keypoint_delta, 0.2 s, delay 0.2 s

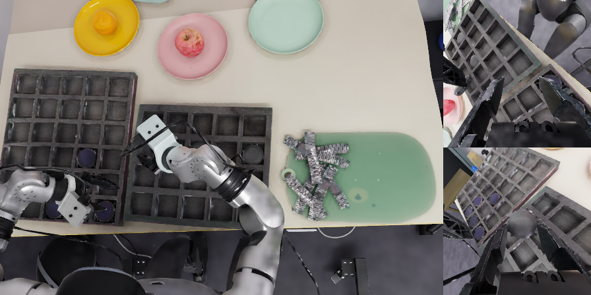R -283 757 179, -70 62 35, 65 34 68, 49. L -377 762 72, 55 83 -10, -63 34 -70, 58. Camera 867, -15 96 22, 99 16 0

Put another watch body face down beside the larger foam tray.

R444498512562560520559525501 L493503485424514499432552490
